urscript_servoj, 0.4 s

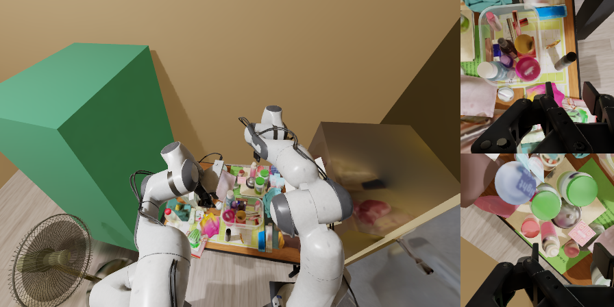R joints 40 21 -33 -96 12 114 -38, 633 -169 263, 0 1 -100, -66 75 1, 62. L joints 29 -50 -41 -145 -53 95 -73, 311 70 331, -7 -40 -91, -99 16 1, 39. Camera -102 -3 1123, 66 2 -75, 5 -100 2
servoj([0.6952, 0.3705, -0.5695, -1.6802, 0.2157, 1.9981, -0.6664]) # right
rq_move(74) # right
servoj([0.5040, -0.8655, -0.7143, -2.5258, -0.9309, 1.6535, -1.2674]) # left
rq_move(140) # left

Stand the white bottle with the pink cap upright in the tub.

servoj([0.6575, 0.5247, -0.5348, -1.5477, 0.2729, 2.0073, -0.6484]) # right
rq_move(76) # right
servoj([0.4745, -0.9179, -0.5346, -2.5724, -0.8355, 1.5441, -1.1652]) # left
